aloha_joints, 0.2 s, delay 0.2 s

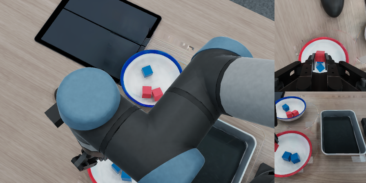R joints -188 -96 140 -134 -90 7, 351 87 81, 0 0 -100, -26 -97 0, 19. Camera 220 190 765, 19 -32 -93, -86 -51 0
[-3.277, -1.682, 2.445, -2.333, -1.573, 0.124, 0.23]

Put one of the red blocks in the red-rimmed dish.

[-3.292, -1.612, 2.481, -2.440, -1.573, 0.109, 0.00]
